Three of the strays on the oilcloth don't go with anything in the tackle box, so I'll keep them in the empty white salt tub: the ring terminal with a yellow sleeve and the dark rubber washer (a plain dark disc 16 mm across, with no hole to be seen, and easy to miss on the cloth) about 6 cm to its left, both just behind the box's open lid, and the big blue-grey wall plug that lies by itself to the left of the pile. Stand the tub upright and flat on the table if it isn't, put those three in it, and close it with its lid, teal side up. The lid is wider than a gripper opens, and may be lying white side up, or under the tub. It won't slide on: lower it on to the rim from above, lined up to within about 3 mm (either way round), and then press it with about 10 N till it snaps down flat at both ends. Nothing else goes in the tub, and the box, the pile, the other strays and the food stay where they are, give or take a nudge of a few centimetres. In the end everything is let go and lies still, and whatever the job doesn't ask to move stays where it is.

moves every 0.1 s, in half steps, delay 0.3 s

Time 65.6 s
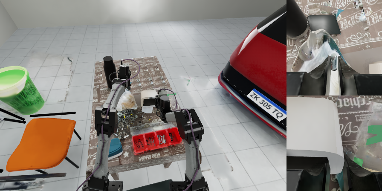C548 R536704422486529595599500514018 L474675439499554584600498502011

R478446486489502498490
R476442478478504496490
R473436470469504495490
R475434462464506494490
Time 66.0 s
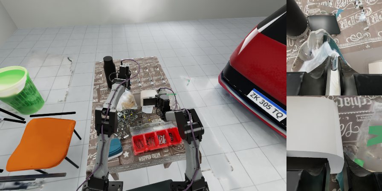C548 R536704422486532594599500514018 L474675439499554584600498502011

R475432459463506497490
R477432458462508498490
R477434455460510499490
R477434455460510499490
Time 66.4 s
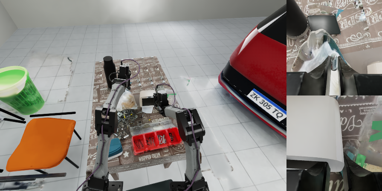C548 R533702419489550586599496514018 L474675439499554584600498502011

R477438458461512501490
R475444466465514503490
R481454481479514505490
R483460483482514506490
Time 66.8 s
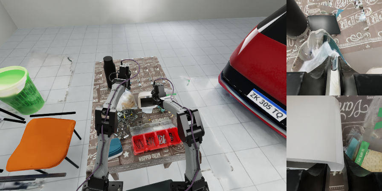C548 R531698413492570571599496516018 L474675439499554584600498502011

R484460485481514504490
R482460489484512505490
R479464485482512503490
R479466478480512502490
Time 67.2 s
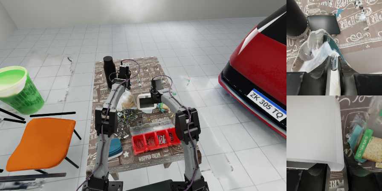C548 R530697410495581559599496513018 L474675439499554584600498502011

R478468479482510503490
R480470475485510503490
R484472475491508504490
R485472479495506504490
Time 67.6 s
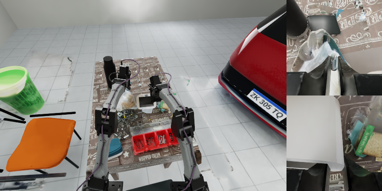C548 R529696411498586550599496511018 L474675439499554584600498502011

R484472482499506506490
R483472487501506504490
R483474490501506504490
R484474492502504503490
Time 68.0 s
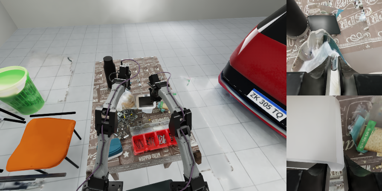C548 R529696409499589546599496510018 L474675439499554584600498502011

R486476501505502504490
R494478509508504504490
R502478513508504504490
R505478514510504503490
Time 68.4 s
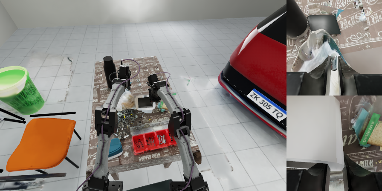C548 R526695406499590543600497509018 L474675439499554584600498502011

R503480515510502503490
R502480513508500501490
R501480512508500501490
R501482512507500503490
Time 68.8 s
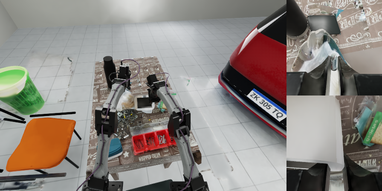C548 R526695406499590543600498508018 L474675439499554584600498502011

R501482509507500503490
R500484507
R502484506
R503486500
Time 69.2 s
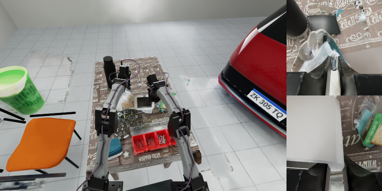C548 R525695407498589545600498508018 L474675439499554584600498502011

R504488499
R502488499
R500496497
R500504497
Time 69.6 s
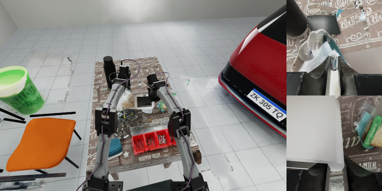C548 R525694408498589546600499508018 L474675439499554584600498502011

R499510496
R499512496
R500510497
R499506498
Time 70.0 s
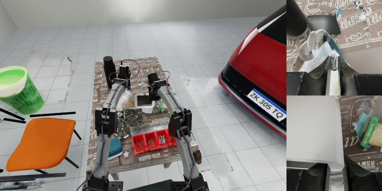C548 R526692408497588548600499507018 L474675439499554584600498502011

hold
hold
hold
hold
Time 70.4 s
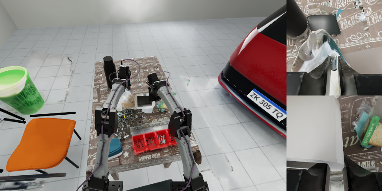C548 R526693407498588547600499507018 L474675439499554584600498502011

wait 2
R498508501496492501490
R498512504492484503490
R498516504491484504490
R501534502488486504490
R505564489479490498490
R506582481475494496490
R501576482476496495490
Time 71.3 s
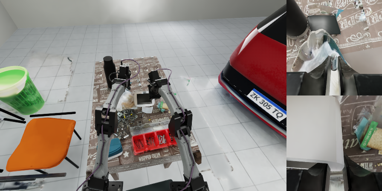C548 R525686410492586551599502513018 L474675439499554584600498502011

R500568480480496497490
R501562484483496497490
R499558486485498496490
R499550488488498497490
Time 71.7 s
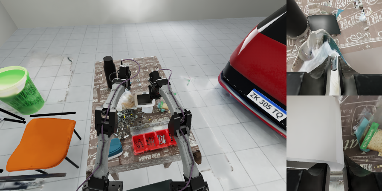C548 R525690409492588547599502514018 L474675439499554584600498502011

R500546490489498498490
R501546492489498498490
R500542493489498498514
R498532494493498500505
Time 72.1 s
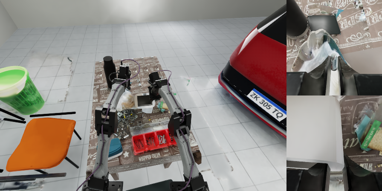C548 R526692408492589545599501515018 L474675439499554584600498502011

R499530496493498500500
R503536490490500497500
R504536485489500495500
R503534483488500494500
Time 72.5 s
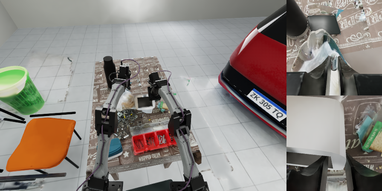C548 R526693410491588546599503515023 L474675439499554584600498502011

R503534483488500494500
R501528484489498495508
R501518484492498496508
R502508486493500497505
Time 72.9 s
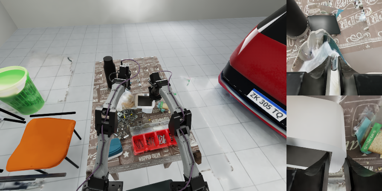C548 R526695410491589545599503515023 L474675439499554584600498502011

R505502489
R505502486
R505500489
R505500489
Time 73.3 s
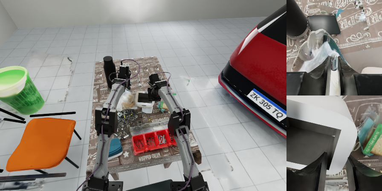C548 R526697410491590544599503515030 L474675439499554584600498502011

R503500490
R501498502500502497500
R500496510506504498500
R501496514509506496500
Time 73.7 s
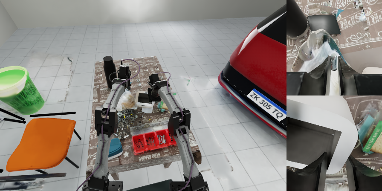C548 R526697408492591541599502515030 L474675439499554584600498502011

R499496518509508496500
R499496516509508496500
R499494518510508497500
R499496518509506499500
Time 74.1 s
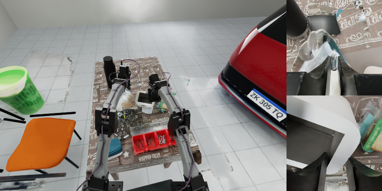C548 R526697408493591541599501514030 L474675439499554584600498502011

R499496518509506499500
R497496517509504499500
R497494517509504499500
R497496517510504500500
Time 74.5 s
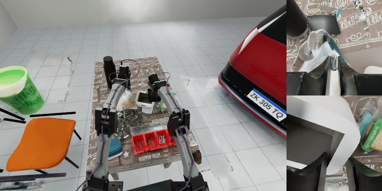C548 R526697408494591542599500513030 L474675439499554584600498502011

R497496517508504501500
R498496514508504501500
R496494508
R496494505
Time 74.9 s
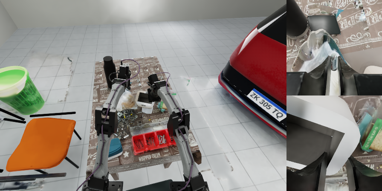C548 R526697409496590543599499512030 L474675439499554584600498502011

R496492498
R496492495
R496492495
R495490494
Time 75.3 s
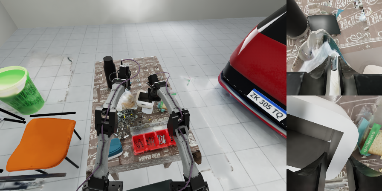C548 R527698411498589546600498510030 L474675439499554584600498502011

R497492492
R497492492
R495492494
R496492495
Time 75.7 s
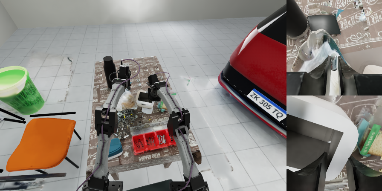C548 R527698411498589546600498510030 L474675439499554584600498502011

R496492495
R498492504501500502500
R498494511504504502500
R501496519508506501508
R504500526512508499508
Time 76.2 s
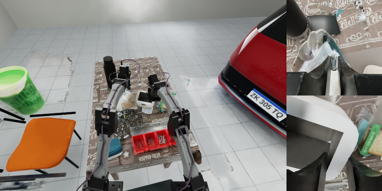C548 R527698411497589546600498510030 L474675439499554584600498502011

R507502537514512499506
R509504540516514498500
R512508548519518499500
R516510555522520499500
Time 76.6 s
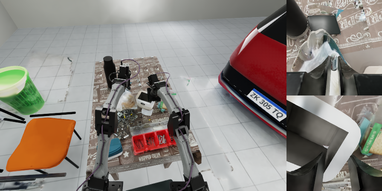C548 R526697411497589546600499508038 L474675439499554584600498502011

R517512561524522500500
R521512566526522498500
R523512572535522497506
R526508577544524495506
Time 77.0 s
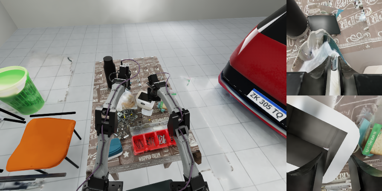C548 R526698412498588548600500504039 L474675439499554584600498502011

R528502579548524495506
R526480580554522496500
R522470575551520495500
R520466572548518495500
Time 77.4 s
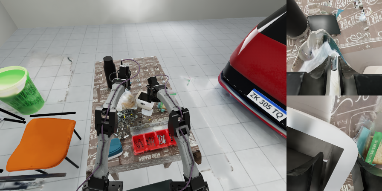C548 R527704416502583556600499498045 L474675439499554584600498502011

R516460570542512497500
R517456567538508497500
R520456565532504496500
R521460564529500496500
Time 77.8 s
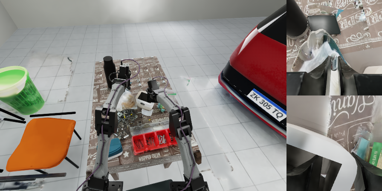C548 R527706420504576565600499495047 L474675439499554584600498502011

R521462564528498497500
R519464568528496497500
R516466570529494499500
R513468572529494499500
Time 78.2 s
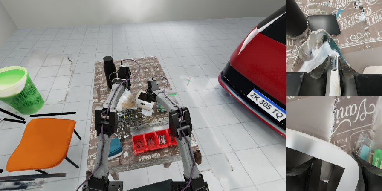C548 R527704423503573569600499497047 L474675439499554584600498502011

R512472571527494500500
R512476568524496500500
R515486561522498499500
R517492557520502498500
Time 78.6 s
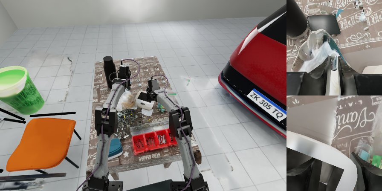C548 R526702425499570571600499502047 L474675439499554584600498502011

R520490548519504499500
R518488541519506499500
R520488538519506499500
R521486536519506499500
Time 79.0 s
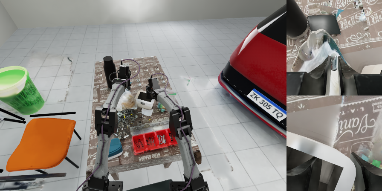C548 R526701427497569572600499505047 L474675439499554584600498502011

R525486534519506499500
R525482534519506499500
R525476534519506499500
R524468537519508499500
R524466537522508499500
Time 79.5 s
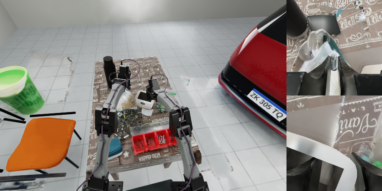C548 R526703426497570572600499505047 L474675439499554584600498502011

R524466537519508499500
R524466537519506499500
R519466533519506499500
R517468530516506498500
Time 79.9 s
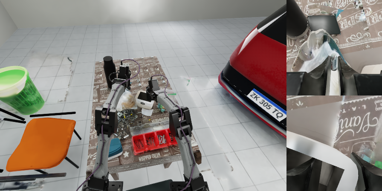C548 R525704426497569572600499505047 L474675439499554584600498502011

R516468528514506499500
R515472524514506499500
R514476519512506499500
R509480513507504500500
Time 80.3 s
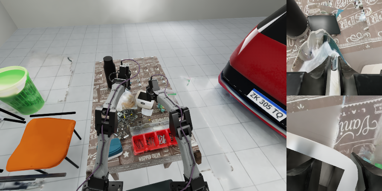C548 R526702428497567574600499505048 L474675439499554584600498502011

R506488505
R502496499
hold
hold
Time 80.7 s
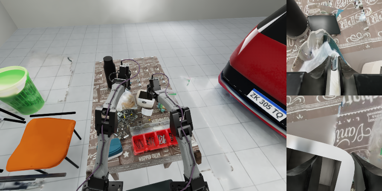C548 R527700431498563577600499503048 L474675439499554584600498502011

R502488486
R504476472
R507456465501500502500
R506450461504498502500
R500454463504496502500
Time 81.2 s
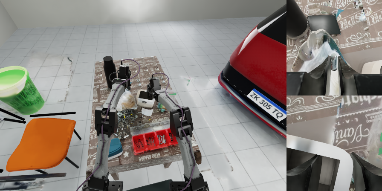C548 R528697430499562579600499502048 L474675439499554584600498502011

R497464462502496503500
R497492462491506511500
R499514461481516519500
R501540457471526528500
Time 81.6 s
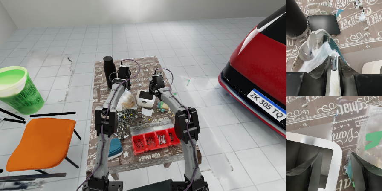C548 R530680427499554584600501501048 L474675439499554584600498502011

R505556449462532533500
R506550446461536535494
R507546445463538537494
R505548442463540537494
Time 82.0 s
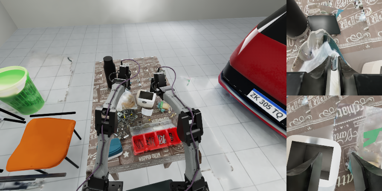C548 R532677424501556583599510491048 L474675439499554584600498502011

R507548438461542535500
R507540438461544535500 L528500497497504500490
R507536438464546536500 L557502493497510500490
R508538440466542532495 L579504490496514501490
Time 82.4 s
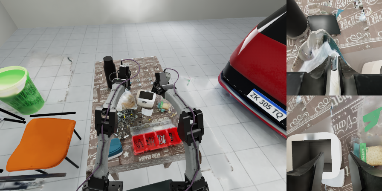C548 R534678420506565576592525471040 L474675439499554584600498502011

R508544440467540526495 L601524483491518501490
R506542444468536524500 L606536480487518502490
R506536444469538522500 L601550479485516503490
R506532444471538521500 L592564477482516503490
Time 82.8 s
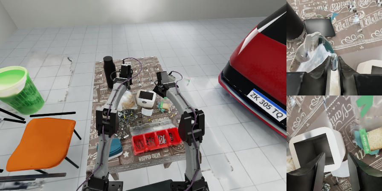C548 R536679416510572569580535451035 L482670438504551586600498497011

R507536445471536518500 L574570479481512504490
R509538441470538520494 L568566478482512503490
R512534442470538520494 L564562479485510503490
R512532445473534517500 L554556478485508503490
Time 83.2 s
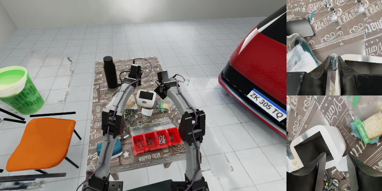C548 R538679412514577562567539437035 L498670436512553584599498487011

R513530443472538516500 L551556482487508502490
R509532441473538514500 L545558484487508502490
R509532441472536513500 L537558486487506502490
R511536440472536513495 L529554489487504502490
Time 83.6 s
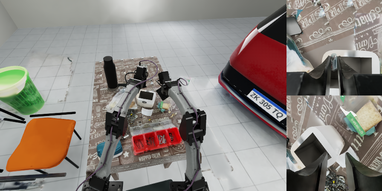C548 R540679409517581556552541425030 L507672433516554582598498482011

R512534442474534512495 L525552490488504501490
R513532443473532510500 L523550491490502503490
R512532445474530509500 L520550490490502503490
R510534443474528509500 L517550490490502503490
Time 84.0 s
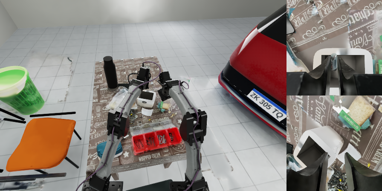C548 R542680406520584550536541417025 L510673432517555581598499480011

R510534443474528509500 L514550492488502501490
R507534445473524507500 L511550495488502501490
R505536449474516504500 L508550494488500501490
R502540452474510502500 L508548494490500503490
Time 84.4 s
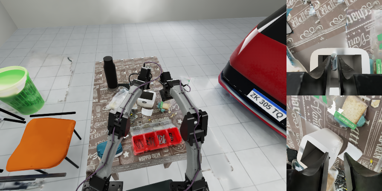C548 R544679405521586547524542412025 L512673431518555581598499479011

R498536457476506500500 L508544494490500503490
R498536460476504500500 L508532494491502501490
R498536460477504499500 L505518496
R497536462477502499500
